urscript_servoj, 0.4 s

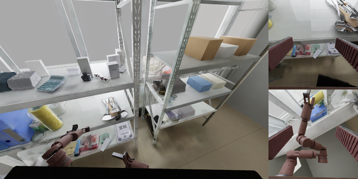R joints -118 109 58 -79 109 38 -20, 202 119 227, 27 96 -3, -52 12 -85, 81. L joints -59 -99 132 -129 59 76 -56, 422 403 151, 69 18 -70, 24 -97 -1, 81. Torso joints 406. Base. Camera 58 -1 811, 79 1 -61, 1 -100 0
servoj([-2.0517, 1.8937, 1.0131, -1.3755, 1.9028, 0.6648, -0.3428]) # right
rq_move(0) # right
servoj([-1.0310, -1.7345, 2.3085, -2.2437, 1.0268, 1.3186, -0.9827]) # left
rq_move(1) # left
set_torso([0.406])
set_base([0.000, 0.000, 0.0000])

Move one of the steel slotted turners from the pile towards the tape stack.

set_base([0.018, -0.008, -0.0121])
